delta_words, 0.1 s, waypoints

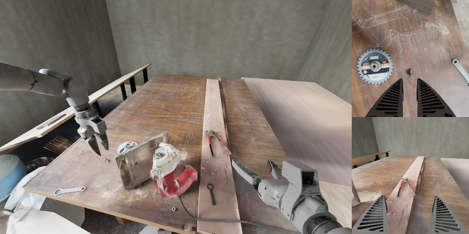R 271 414 337, -3 36 93, 100 3 2, 119. L -372 530 511, 7 100 -3, -49 1 -87, 35. Base. Camera 604, 0 54 84, 100 0 0

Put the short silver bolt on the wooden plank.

R right 0 L left 2 down 2 near 3 tipnear 1 open 1 B500500500
